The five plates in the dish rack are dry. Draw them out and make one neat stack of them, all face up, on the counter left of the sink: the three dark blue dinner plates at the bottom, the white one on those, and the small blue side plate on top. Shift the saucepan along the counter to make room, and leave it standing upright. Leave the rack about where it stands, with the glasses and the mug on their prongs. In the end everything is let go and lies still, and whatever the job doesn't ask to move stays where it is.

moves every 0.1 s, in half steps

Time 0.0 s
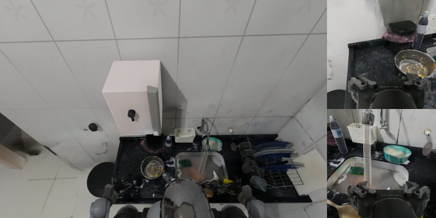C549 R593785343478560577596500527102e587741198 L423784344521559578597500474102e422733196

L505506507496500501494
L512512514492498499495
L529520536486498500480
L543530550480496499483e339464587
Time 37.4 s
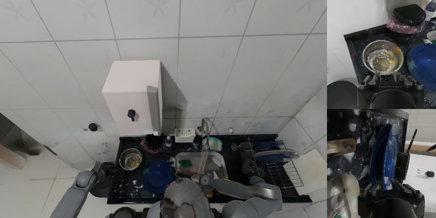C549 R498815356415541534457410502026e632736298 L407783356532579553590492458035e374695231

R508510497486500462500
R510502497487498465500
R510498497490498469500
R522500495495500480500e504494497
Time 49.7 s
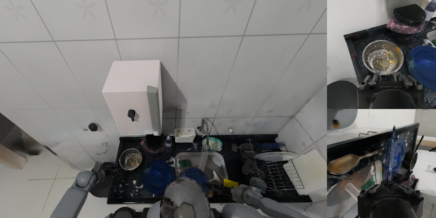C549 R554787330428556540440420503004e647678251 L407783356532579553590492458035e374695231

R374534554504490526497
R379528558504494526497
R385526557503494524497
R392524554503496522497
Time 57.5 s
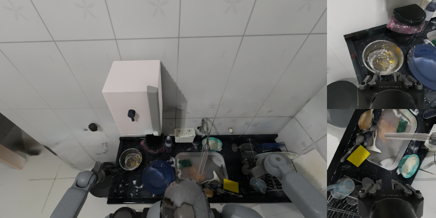C549 R619750349497593537458465584027e637656237 L407783356532579553590492458035e374695231

R619422526487534478500
R615424528487536480500
R618432532485538478500
R618438534485538478500e494448590
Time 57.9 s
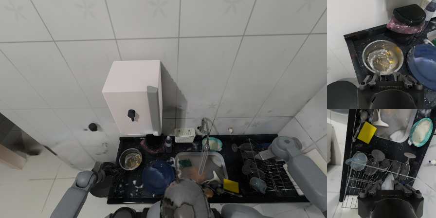C549 R645736354521595523479481596027e638653249 L407783356532579553590492458035e374695231

R612454537485536480500e478426600
R616464534483536476500
R606480534483534478500
R598486533485532480500e458450619
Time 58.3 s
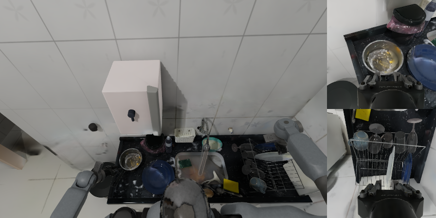C549 R667730360539592504502495600027e634641269 L407783356532579553590492458035e374695231

R570492524490522485500e457454595
R551490517492514489500
R523496507495506495500
R507498505
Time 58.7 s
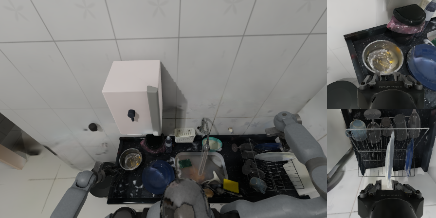C549 R676729362545589496511499599027e628636281 L407783356532579553590492458035e374695231

hold
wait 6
R502508500
R506516499
R514530500
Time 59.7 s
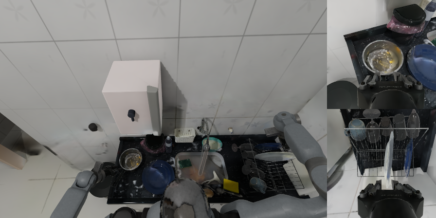C549 R676730363545589497510499600027e628636282 L407783356532579553590492458035e374695231

R520542497e493498521
R522544495e493498521
R523538493
R522538497
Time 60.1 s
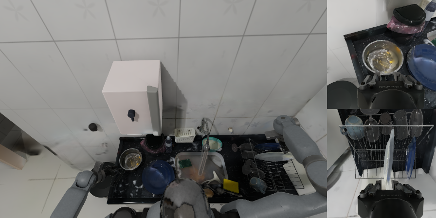C549 R680738363545589497510499600027e628637285 L407783356532579553590492458035e374695231

R522542495
R520538495
R517536494
R514526496
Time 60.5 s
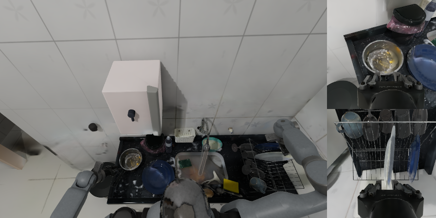C549 R684745363545589496510499600027e630640287 L407783356532579553590492458035e374695231

R510518497
R506510497500500502474
R502506498500500502474
R502502498500502500484
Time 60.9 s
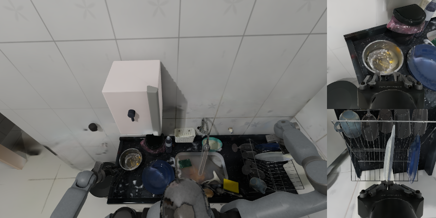C549 R684746363544590497509499600003e631641287 L407783356532579553590492458035e374695231

R501502494
R501502494
R501502494
R501502494
R501502496
R501502496
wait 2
R502500500
R501498504
R502494512
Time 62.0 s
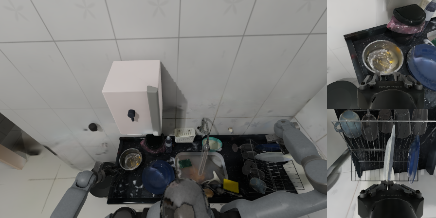C549 R685746363544589496511500599003e631641288 L407783356532579553590492458035e374695231

R501492520
R501470520
R500450516
R493420511
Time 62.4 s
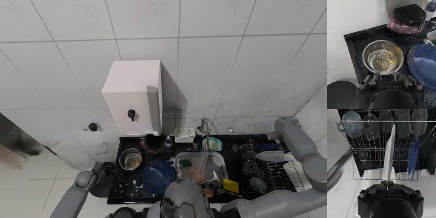C549 R684742363544590493512502599003e629640289 L407783356532579553590492458035e374695231

R487402510506498497498
R469388506506496497498
R450384501506496499498
R422400507506496499498e440434472
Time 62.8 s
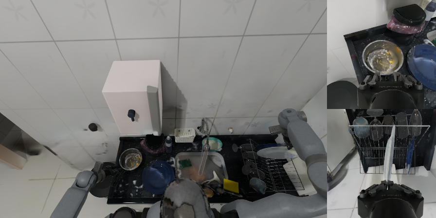C549 R676723361543590493512502599003e624632283 L407783356532579553590492458035e374695231

R403420512506496499498e427432484
R383446513503496495498
R371464514
R357484518504494499498
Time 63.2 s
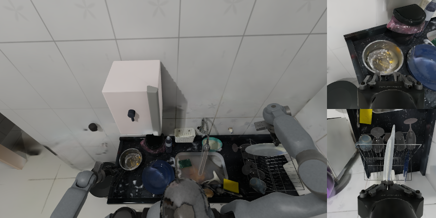C549 R652715361544590494513501599003e611621281 L407783356532579553590492458035e374695231

R359494518504494499498e426458508
R373504514506490499498e432462502
R391508513508484497498
R419514509514472502498
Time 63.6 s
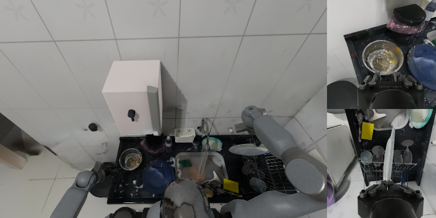C549 R628717363543590500505498600003e602616280 L407783356532579553590492458035e374695231

R439514509519460505498
R460520502523454509498
R465528499524448511498
R472538490522448511498
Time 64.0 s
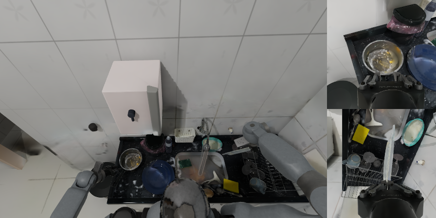C549 R621724362534590525473484595003e612621262 L407783356532579553590492458035e374695231

R472546486520448511498
R471556482520448511498
R469562478520448513498
R465570467516448514498
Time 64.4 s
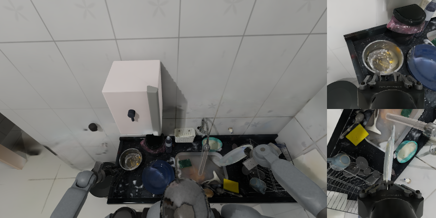C549 R617737357514588545440471575003e622634243 L407783356532579553590492458035e374695231

R464574459516450514498
R459576439514452516498
R457578423513454518498
R449574410509460521498
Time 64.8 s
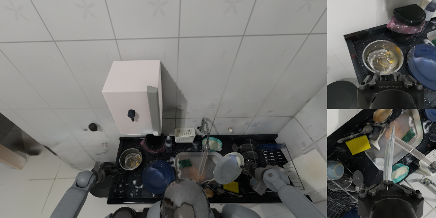C549 R610755343488584553421460546003e623643227 L407783356532579553590492458035e374695231

R442570405506466525498
R422564416504468530498
R409560428502470530498
R391556455506470531498
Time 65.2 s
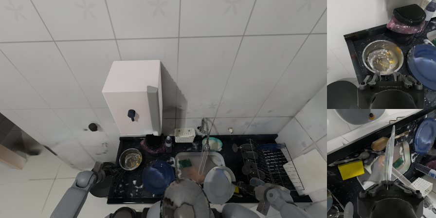C549 R594770325461579547420445525003e625649224 L407783356532579553590492458035e374695231

R377552475509470535498
R367546501509474535498e582562581
R367546515509476533498e587580599
R363542531509480533498
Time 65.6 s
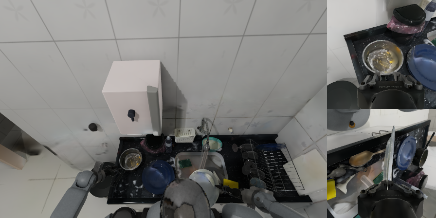C549 R569782325437565542431428508003e640663240 L407783356532579553590492458035e374695231

R362538542507484533498
R366532551508488529498
R366530555506490527498
R371526557504492528498
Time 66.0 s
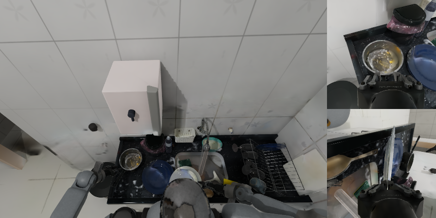C549 R544791334424551539445417502003e650689261 L407783356532579553590492458035e374695231

R375524558504492526498
R385520557503494522498
R388516554503496520498
R390514554503498520498e466616559
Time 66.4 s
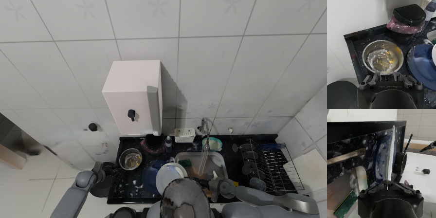C549 R522799344417542537456410501003e647713280 L407783356532579553590492458035e374695231

R392512554503498520498e457616551
R398510553503498520498
R403510554503498520498
R428500545504498516498
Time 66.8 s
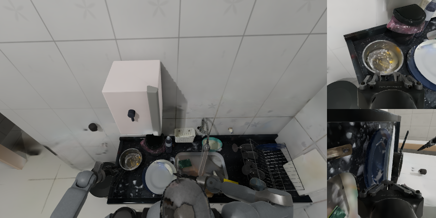C549 R503806352413533535465406501003e638732289 L407783356532579553590492458035e374695231

R450490531504500512498
R475482522503500508498
R486476514503500508498
R491476511505500505498
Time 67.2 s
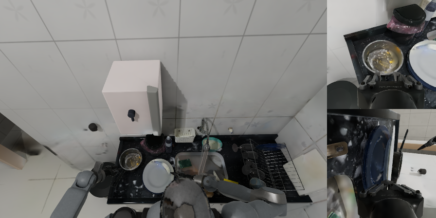C549 R499807354412532535466406501003e635736292 L407783356532579553590492458035e374695231

R491474511505500505498
R489474510503498508498
R489474510503498508498
R493480509
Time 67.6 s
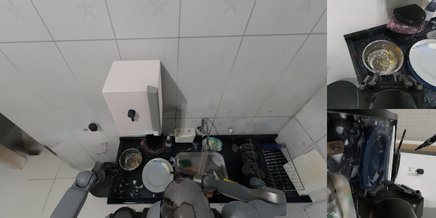C549 R499805355411530535468405500003e635736292 L407783356532579553590492458035e374695231

R497488507
R496492503
R498494500
R498496500
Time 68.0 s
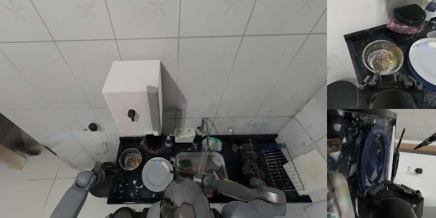C549 R498804356411529535469405499003e635736292 L407783356532579553590492458035e374695231

hold
hold
R500512498
R501526496502500500498
R503538493502500498509
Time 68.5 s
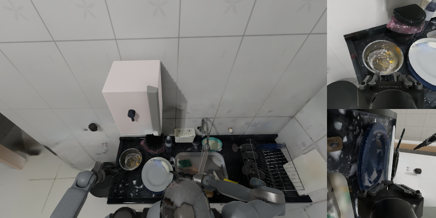C549 R498806356411528536469405498003e634737293 L407783356532579553590492458035e374695231

R505542493
R503530495497500496514
R505524495495500491509
R505522495494500485518
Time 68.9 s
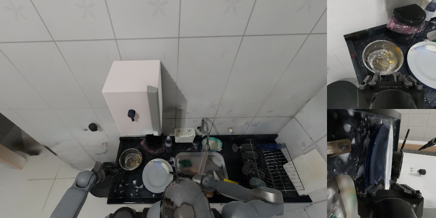C549 R498810355412532535466406499016e633738293 L407783356532579553590492458035e374695231

R503514495493500481512
R507516495488500471509
R509514495485500464500
R509506495487500463500
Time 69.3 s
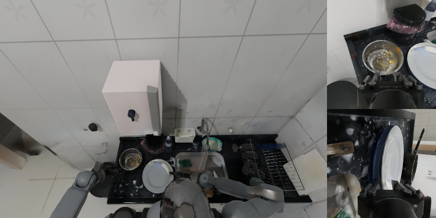C549 R499813355421553531446416508027e634736296 L407783356532579553590492458035e374695231

R509502495489500465500
R519502489493498479500e502496500
R531500488497498492500e515490480
R546512483
